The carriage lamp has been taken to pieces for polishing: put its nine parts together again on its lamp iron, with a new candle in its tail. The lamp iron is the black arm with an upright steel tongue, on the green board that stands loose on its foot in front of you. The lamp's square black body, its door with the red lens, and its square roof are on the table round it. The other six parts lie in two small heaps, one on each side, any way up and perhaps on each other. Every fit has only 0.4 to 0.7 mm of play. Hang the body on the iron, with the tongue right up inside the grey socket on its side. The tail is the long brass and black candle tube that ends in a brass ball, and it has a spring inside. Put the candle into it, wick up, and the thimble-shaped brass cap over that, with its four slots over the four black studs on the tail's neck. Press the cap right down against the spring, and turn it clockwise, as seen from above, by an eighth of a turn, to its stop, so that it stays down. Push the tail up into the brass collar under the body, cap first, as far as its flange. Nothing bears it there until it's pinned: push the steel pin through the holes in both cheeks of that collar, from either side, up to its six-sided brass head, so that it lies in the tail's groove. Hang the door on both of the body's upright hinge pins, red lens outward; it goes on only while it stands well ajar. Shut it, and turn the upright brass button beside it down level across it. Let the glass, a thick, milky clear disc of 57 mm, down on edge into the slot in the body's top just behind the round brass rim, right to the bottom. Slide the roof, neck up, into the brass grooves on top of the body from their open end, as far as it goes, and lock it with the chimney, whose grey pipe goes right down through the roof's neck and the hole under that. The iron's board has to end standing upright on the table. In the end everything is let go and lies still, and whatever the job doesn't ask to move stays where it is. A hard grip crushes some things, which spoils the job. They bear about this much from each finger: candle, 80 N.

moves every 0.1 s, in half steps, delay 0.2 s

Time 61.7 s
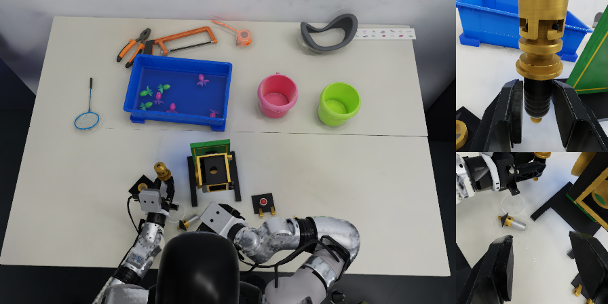C570 R493727294448571548557487581052e558696275 L462749324514518597598483489024e435726240

R544516495484496488500 L549530493498510515490
R553520498485496483500 L557524489508514514490
R570522509486500477500 L573520485513516513490
R571526514484498476500 L575516483516518515490
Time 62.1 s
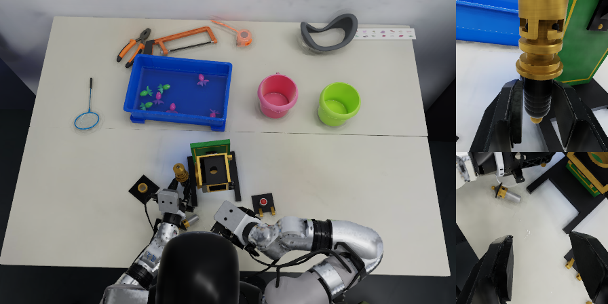C570 R502730292454580538554491584052e564686271 L473751323519518597598487483024e439728243

R575530517483498475500 L576516482518518516490
R565524517488500478500 L557518484515516514490
R564530519487500475500 L546518487510512514490
R567538521482500472500 L540516490509510513490
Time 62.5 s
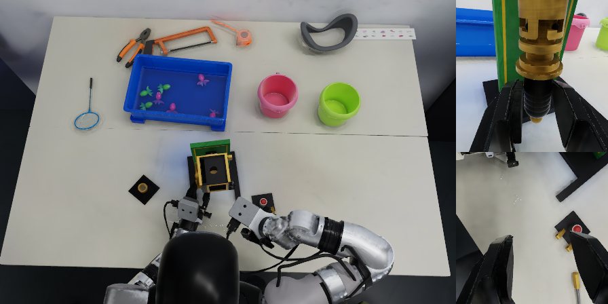C570 R514735292466590528550492587052e567683267 L486750320529506596596494471024e446730244

R556532519486500477500 L535512494506508509490
R558534520486502474500 L529514495502508508490
R563538521485500472500 L525514494497508508490
R555532521487500475500 L521514497497506508490
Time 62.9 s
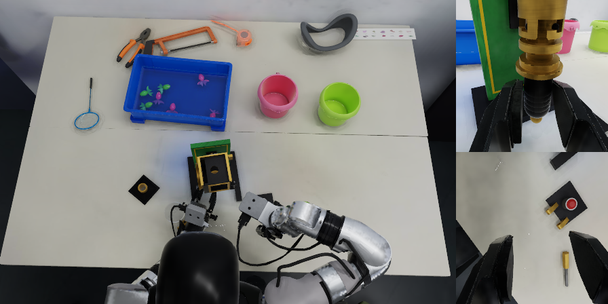C570 R524741294479596517546494588052e566684268 L490751319531500595595498469024e449730246

R563532521487500475500 L518512497496506507490
R561534520487500475500 L517514499496506507490
R555532521489500476500 L517514499495506508490
R549528519491500477500 L515512498496506507490
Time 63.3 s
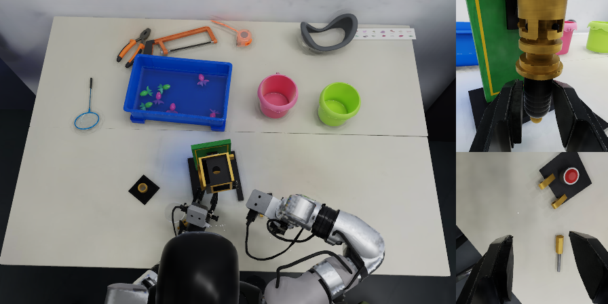C570 R533748295493600506543497590052e564686271 L491751319531499595595499469024e449730246

R544524516491500480500 L508512498497504505490
R539520517494500484500e488490516 L503508499
R534516514496500488500e489490514 L500508500
R527514513496502491500
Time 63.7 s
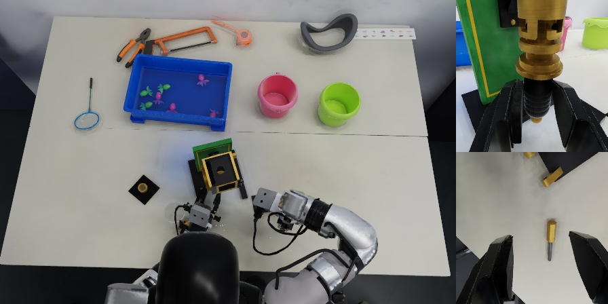C570 R540753297506600499541499591052e561686275 L493752319534500594594501466024e450730247

R523512508495502492500 L484498506500492500490
R519508515498500492500 L484496506501492498490
R519506515500500493500 L490496505
R518506513500500493500 L493502503
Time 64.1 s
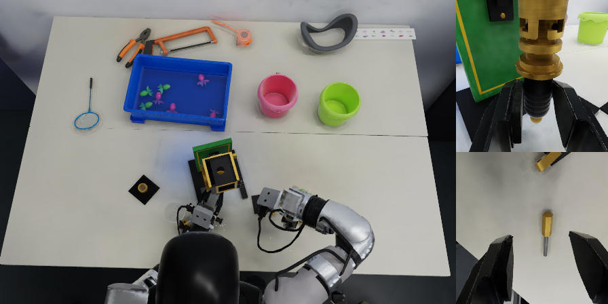C570 R544756298512599494541501591052e560686277 L494752318536502593593501464024e450730247

R518504513500502493500
R510502514
R509498513
R507496511
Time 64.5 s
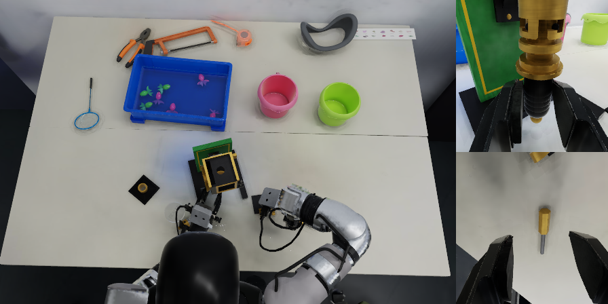C570 R546757298516598492540502592052e558686278 L493753318535502594594502465024e450730247

R505496510
R504496512
R504496512
R504496509
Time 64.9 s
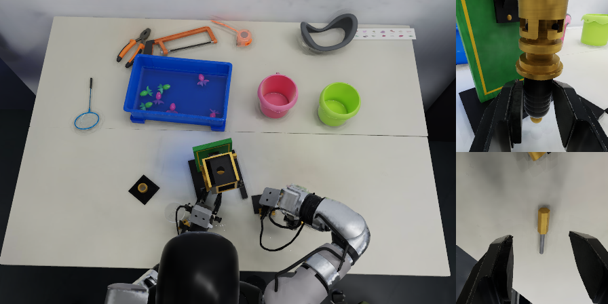C570 R546758298516598491540501592052e558687278 L493752318535501594594501465024e450730247

R501498506
hold
hold
hold
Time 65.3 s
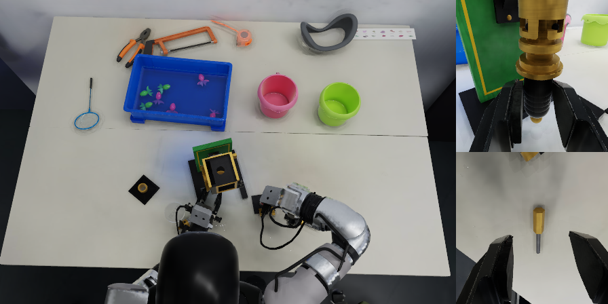C570 R547757299516598493541500591052e558687278 L493752318535501594594501465024e450730247

hold
R504520500502500501476
R508540498500500500476
R509552496500500500487
R509550496
R509538496
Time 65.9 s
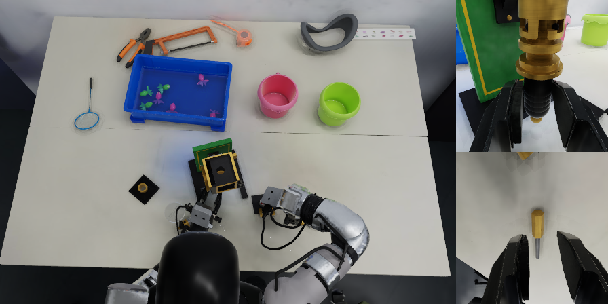C570 R548761299516598493541500591030e558688278 L493752318535501594594501465024e450730247

R507530497
R502518497
R502510497
R500504496
